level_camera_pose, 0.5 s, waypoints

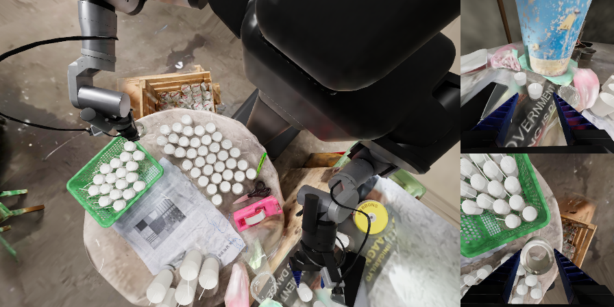R -392 744 165, -24 97 -10, -38 0 92, 68. L 252 600 -358, -3 26 -97, -100 0 3, 74. Camera 869, 0 100 9, 100 0 0
R402686291476597490462500592068 L563650161497526403400500503074

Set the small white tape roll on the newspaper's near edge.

R420686271475597491466500594027 L536660171467548419408501539075
